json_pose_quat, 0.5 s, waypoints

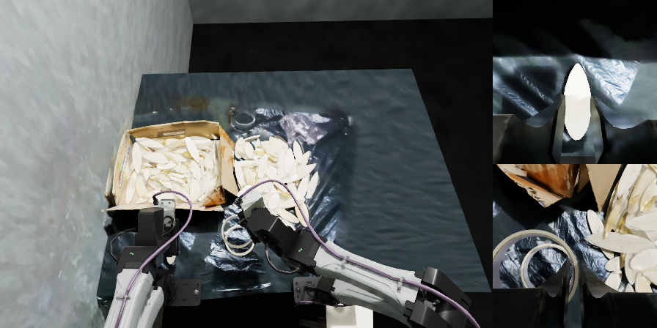R 183 -5 106, 62 52 -58, 63 -77 -1, 10. L 138 228 26, 47 -1 -88, -1 -100 1, 27. Camera -48 -10 918, 45 1 -89, -1 -100 -1
{"right": {"position": [0.183, -0.005, 0.106], "rotation": [0.158, -0.839, -0.298, -0.427], "gripper": 0.010}, "left": {"position": [0.138, 0.228, 0.026], "rotation": [0.004, 0.970, -0.003, 0.242], "gripper": 0.027}}

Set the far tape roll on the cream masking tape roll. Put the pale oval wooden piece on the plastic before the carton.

{"right": {"position": [0.180, -0.015, 0.093], "rotation": [0.142, -0.848, -0.292, -0.420], "gripper": 0.000}, "left": {"gripper": 0.000}}
